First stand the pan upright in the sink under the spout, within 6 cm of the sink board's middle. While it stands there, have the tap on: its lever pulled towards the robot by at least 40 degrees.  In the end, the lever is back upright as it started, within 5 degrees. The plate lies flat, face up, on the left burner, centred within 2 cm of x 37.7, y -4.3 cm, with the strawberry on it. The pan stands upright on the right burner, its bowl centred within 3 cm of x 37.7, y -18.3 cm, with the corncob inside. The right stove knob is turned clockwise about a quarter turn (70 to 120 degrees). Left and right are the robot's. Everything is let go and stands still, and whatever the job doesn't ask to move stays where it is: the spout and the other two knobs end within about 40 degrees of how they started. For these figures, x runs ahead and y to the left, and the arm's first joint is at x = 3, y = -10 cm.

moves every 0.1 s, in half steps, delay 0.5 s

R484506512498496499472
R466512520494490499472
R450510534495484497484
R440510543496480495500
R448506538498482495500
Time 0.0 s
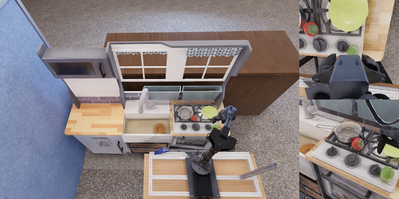C558 R598743362487599503401487499056

R447506535497480496500
R442506539498480495500
R440508540497480496500
R435508540497480496500
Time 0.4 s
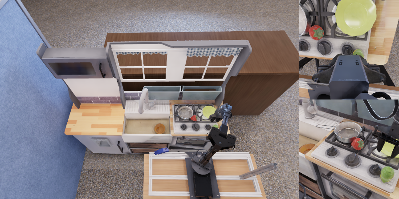C558 R592744366487599500401487496029

R436508538496480495500
R439508533495478497500
R448510529495482497500
R457510520493486496500
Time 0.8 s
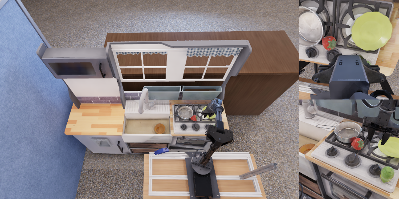C558 R583745374490600499402490486029

R465510515493488496500
R472508510495490497500
R481514506496492498500
R489516503498494499500
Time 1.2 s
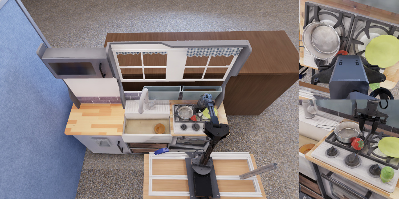C558 R572746383492600499403492475029

R492516502
R494514503501496498500
R491512504
R496502500503496499500
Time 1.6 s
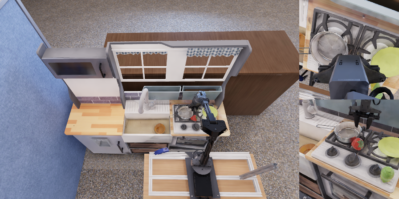C558 R566747387494600497405493470029

R500494496
R501494494
R500496496
R501500494
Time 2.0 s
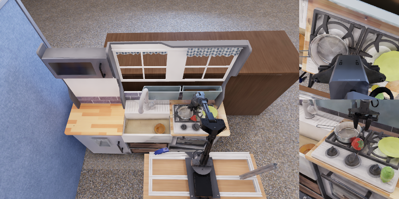C558 R565750388494600496405493469029

R501500494
R501500494
R501500494
R499500493
R499500493
R500500496
R500500496
hold
R500500496
R500500496
R500500496
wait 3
R494524494497498501500
R490546490496496500500
R489550492496494500500
R490548493
R499526497499500502471
R503506499499504502471
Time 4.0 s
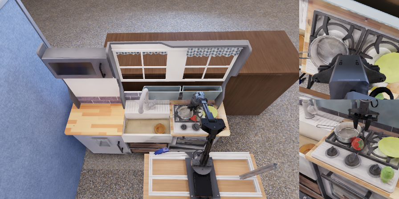C558 R565750389494600497405494468029

R502498501502502501485
R502500501502502501493
R494480499500502500493
R485458499500502500493
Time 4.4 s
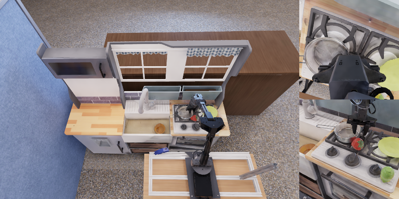C558 R564756388495600497406494466022

R461464488498500499493
R436476479498496499493
R440486477
R435490478
R431492476497498501493
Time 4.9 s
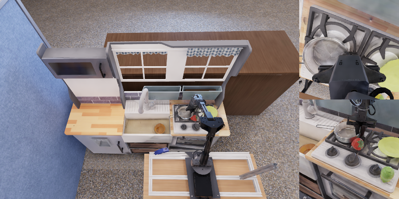C558 R564756387495600495406493466007

R423492474
R419492477
R418494478498496504493
R419496481498494504493
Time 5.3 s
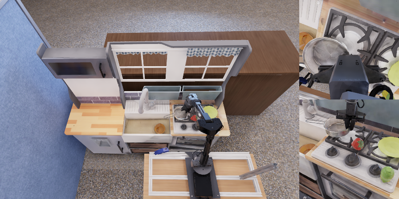C558 R554752385495600495406494466007

R419506481
R416516482
R416516486498498504493
R442514489
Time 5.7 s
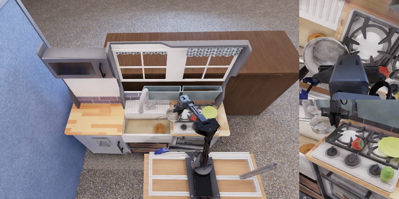C558 R541751382496600495407494465007

R445520493
R437528495500500504493
R424536493
R447524492
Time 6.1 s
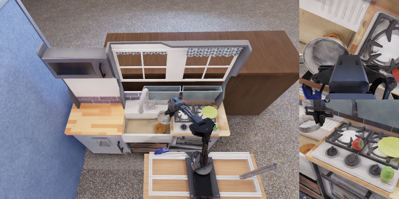C558 R527752378496600493407494463007

R451528494498498504493
R445538497
R432548495498498504493
R433554489
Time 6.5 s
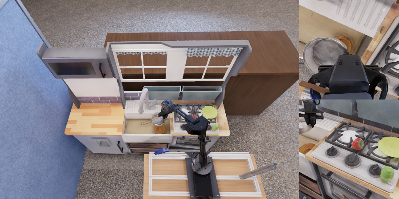C558 R517756377496600493408493462007

R439556492
R455542494
R462542495496500503493
R465546497
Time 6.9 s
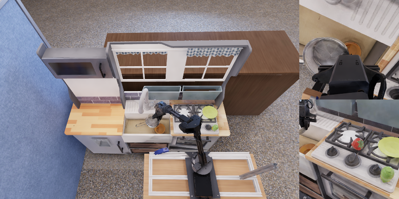C558 R508763377496600492408493461007

R473552499
R484550496
R487540500
R491530500500500504493
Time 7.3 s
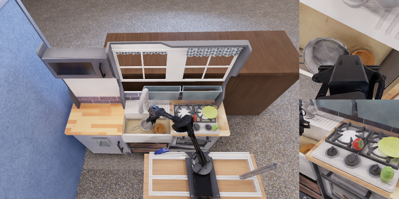C558 R498772376496600491409493459007

R490524501
R491520500
R494518499
R493514501
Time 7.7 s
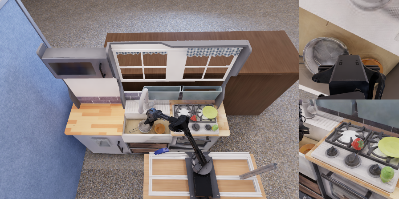C558 R495781376496599490409492458007

R496504507501502503493
R501494512504502502493
R500492509
R497494505
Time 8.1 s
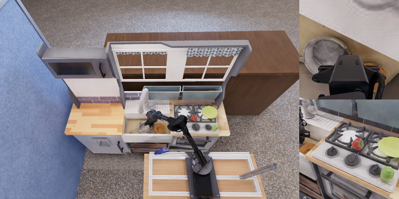C558 R495786376496599490409492459007

R498498504
hold
R498500504
hold
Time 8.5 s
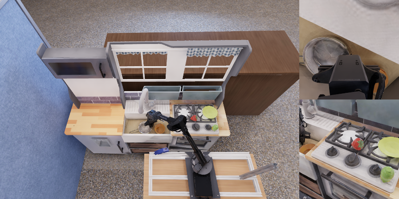C558 R495787376496599490409492459007

hold
R498498504
R498498504
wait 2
R498508504499502502515
R496514503497500501515
R496512503497500501512
R498512499
R502482496
R501454494
R510426494499502497500
R516408500505504496500
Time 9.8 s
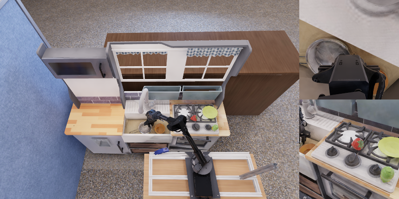C558 R494787377495599491410492458020

R530400512518506501515
R537398524527508505515
R539398528532510508508
R544402533536512508500
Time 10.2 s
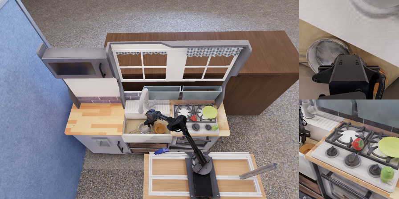C558 R494784377495599491410491458021

R541412543536510508500
R531418551535510507500
R520446563529510505500
R508468566521508503500
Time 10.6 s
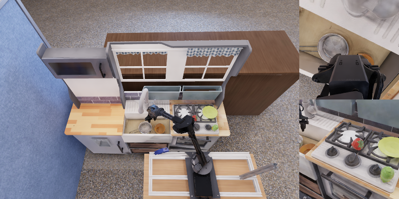C558 R498765379493600503409495459035

R504486552512506502500
R500498546504502500500
R500508541502500496500
R502508535
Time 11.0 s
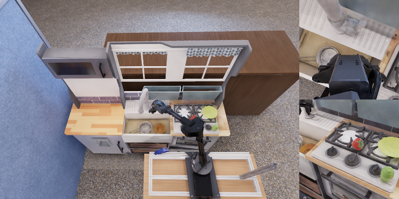C558 R504749387489596527407500464035

R503512524
R500510521
R501508519
R502508517496500498500
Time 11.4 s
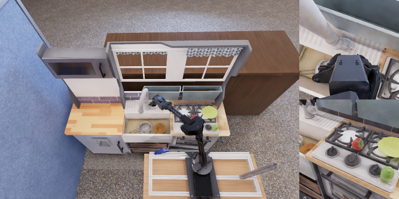C558 R503744397487592537406500467035

R502508513
R498502504
R494496499499500502500
R496494498
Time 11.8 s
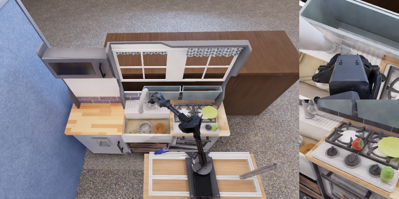C558 R502745402487592538406501466035

R497498496
hold
R499502497
hold
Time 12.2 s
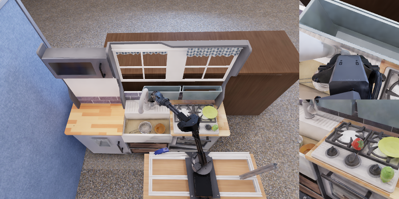C558 R501745404488592538406502466035

hold
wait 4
R499502497500500500465
R501500498500500500465
R500502500500500500479
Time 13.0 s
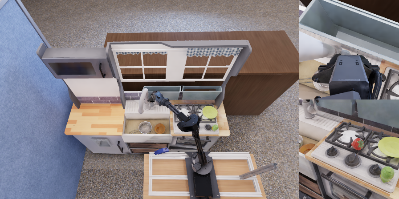C558 R501745404488592538406501466035

R502504501500500500488
R502502501500500500488
R501500498500500500488
R498502487516500500490
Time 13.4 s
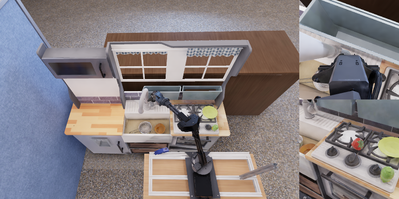C558 R502745405488592538406501467017

R495504477532500499490
R495504477542498498490
R494500478544496499490
R493500480544494499490
R493504480542492498490
R497504480540494497490
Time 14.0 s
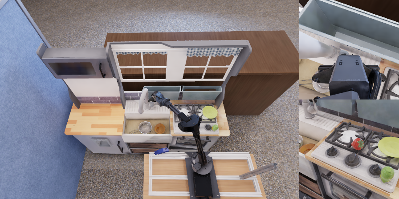C558 R502745404488589543405503468013

R499506481540496494490
R499516481540494494490
R499522481535494494490
R499520486523494492490
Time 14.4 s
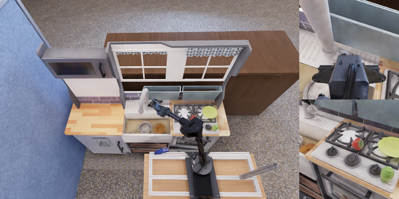C558 R502745401490572568405512472013

R498518487524496493490
R496518486532496495490
R498518487524496493490
R499516490510496494490
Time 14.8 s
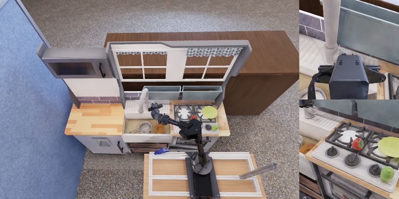C558 R502747398489550586405520476013

R498512495503496495490
R497502501
R499490506501496498490
R500494504
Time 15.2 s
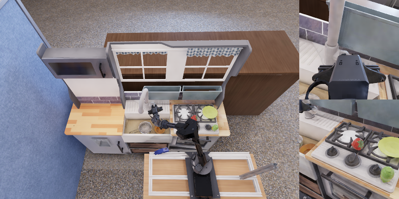C558 R502748396489533594405524481013

R497498501500496496490
R496502498500496496490
R496502498498494495490
R495502497500494496490
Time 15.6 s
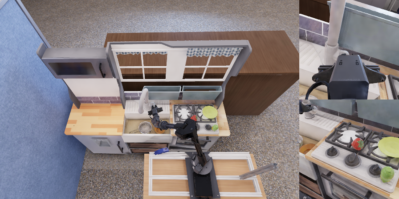C558 R502749396490530595405525482013

R496504498500496496490
R496504498498496495490
R496502498500494496490
R496500500500494496490
R496502498500496496490
R495502497500496496490
R496502498498494495490
R496502498500494496490
R496504498500496496490
R495504497498494495490
R496502498500494496490
R496502500500496496490
R495502497500496496490
R496502498498496495490
R496500498500496496490
R496502498500496496490
R496502498500496496490
R498502499500496496490
R501496507486498497490
R501492514473500499490
R502488517466498500490
R502486517466496500490
R499486518463496501490
R498486517462496500490
R501494514462498498490
R506504515461498497490
R506508515461498497490
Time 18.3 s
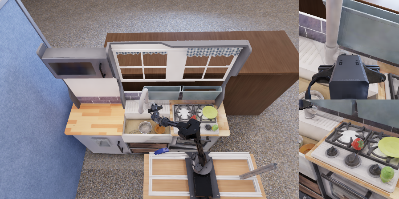C558 R502747397490548587405520478013

R506508515461500497490
R505508516461498497490
R505508516461498497490
R506510510474498497490
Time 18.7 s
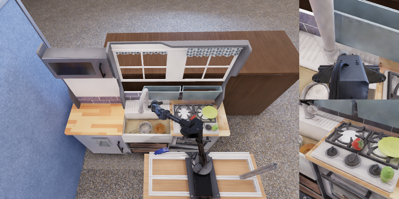C558 R502745400488570570405512472013

R507510508481498497490
R505508507479498497490
R498502504488496498524
R496498500501496498524
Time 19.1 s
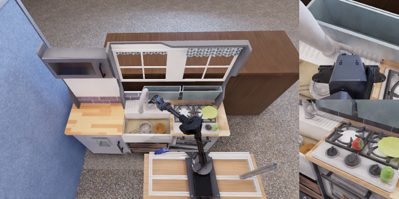C558 R502745403487586549405503469013

R496498498504498497519
hold
hold
hold
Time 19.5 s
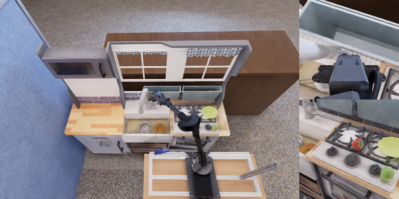C558 R502745405487592536405499468015

R503504499
hold
hold
hold
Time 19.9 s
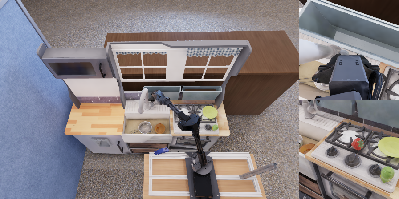C558 R502745405487593535405499467035

R506496481499502502500
R513490459
R536488454497504505484
R551480460499506511484
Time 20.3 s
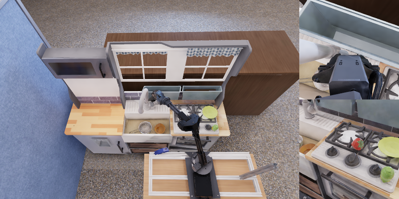C558 R502745405488593536406500467035

R555484466496508512491
R563492477495510513500
R576498486496514516500
R584500488493518517500
R557498495496512512500
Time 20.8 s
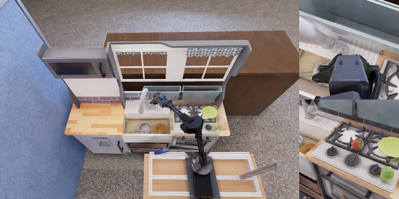C558 R506745398487593534405499468025

R557498499498512512500
R566502492496514516500
R583504493493518517500
R557500499497514510500
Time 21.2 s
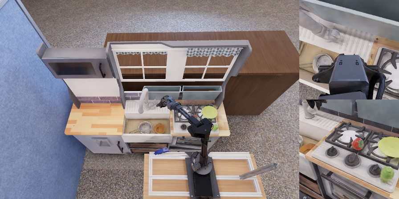C558 R516744392480593531405489471020

R556500497496514512500
R564504487491512516500
R583506486489516517500
R586504488490520519500
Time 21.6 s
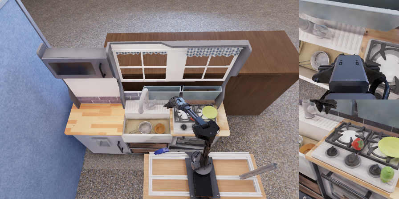C558 R527745391474592529405480477020

R584504488491520520500
R584504488492518519500
R583506490492518519500
R583510490490518519500
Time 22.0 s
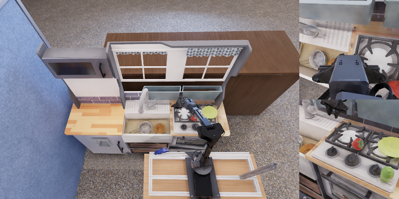C558 R538746390468591528405472483020

R583514490490518519500
R555508496493514512500
R554506497495512513500
R562502495496512516500
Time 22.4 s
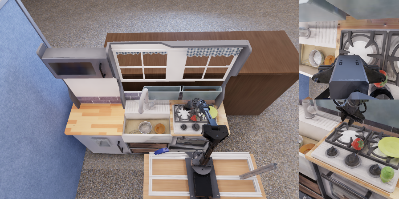C558 R553746388460588527408461493020

R582502496495516518500
R561500501498514512500
R557502499498514512500
R565502494496512516500
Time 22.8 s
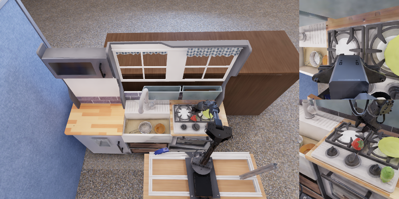C558 R566748385455585526412452502020

R580504491494516519500
R557504495497512514500
R557506495498512512500
R565504494496512516500
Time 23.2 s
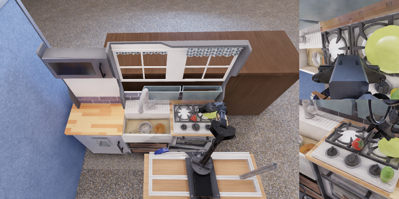C558 R577749384449582526417445509020

R577506492493516517500
R557506492495514513500
R548508492496512512500
R544508494493510512500
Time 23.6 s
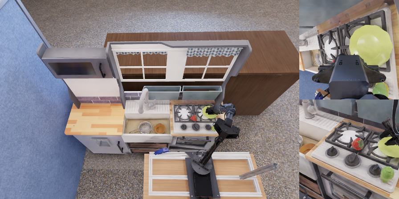C558 R588749383444578526423439516020

R546510495493512512500
R540510494497510510500
R523506495499506506500
R512510499
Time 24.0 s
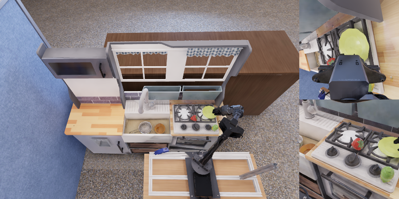C558 R599750382439574527429433522020

R504512502
R503516504
R502516505501504503500
R501514507
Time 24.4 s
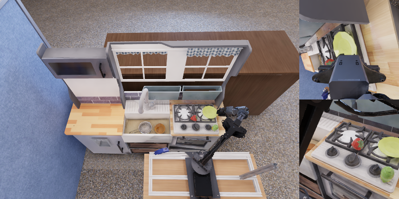C558 R605752381436572528434430528020

R502510505
R500502504502502496500
R498494504502498496500
R499494502
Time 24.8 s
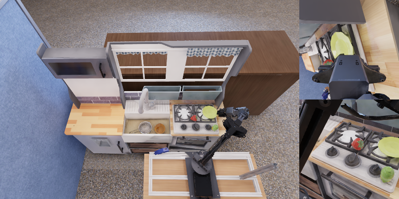C558 R606754381435571528435430529020

hold
hold
hold
R484514505
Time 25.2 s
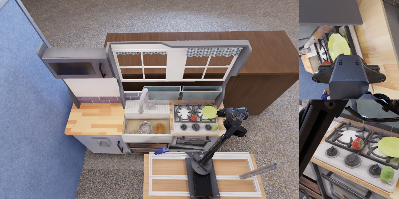C558 R606756382436571529435430530020

R467528510500502504500
R467524514
R466516513
R483506507499500502480
R497498501500500500480
R503498499500502500492
R501502498500502500493
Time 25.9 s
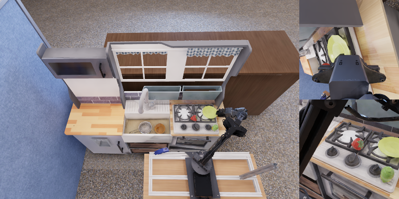C558 R605757383437572530435430530020

R496478500499500502493
R490452501499498502493
R487432502
R487422502500496500495
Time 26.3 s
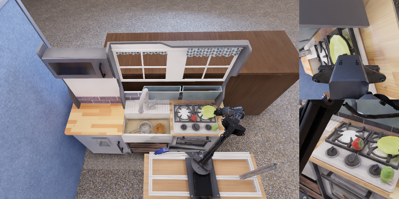C558 R602757385436571531435429529008

R461442501501492503500
R437462502502490508500
R433474502501490510500
R427486504501488510500
